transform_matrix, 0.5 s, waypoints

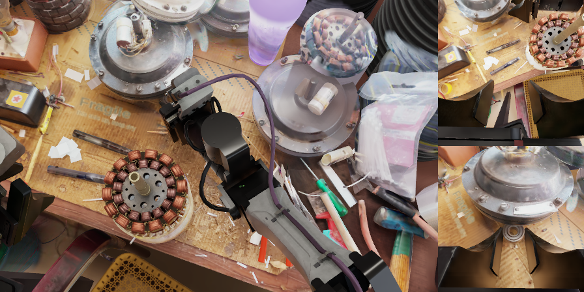R 420 190 17, 53 83 -17, 84 -54 -1, 35. L 184 278 178, 74 -27 -62, -35 -93 -2, 60. Camera 153 -3 748, 28 11 -95, 35 -94 0
right matrix: 0.099 0.843 0.528 0.420 0.142 -0.537 0.831 0.190 0.985 -0.008 -0.173 0.017; gripper: 0.035
left matrix: 0.574 -0.355 0.738 0.184 -0.234 -0.935 -0.267 0.278 0.785 -0.020 -0.619 0.178; gripper: 0.060

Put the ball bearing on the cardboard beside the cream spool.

right matrix: 0.123 0.845 0.521 0.390 0.162 -0.535 0.829 0.149 0.979 -0.017 -0.202 0.053; gripper: 0.020
left matrix: 0.574 -0.354 0.738 0.183 -0.234 -0.935 -0.267 0.278 0.785 -0.020 -0.619 0.177
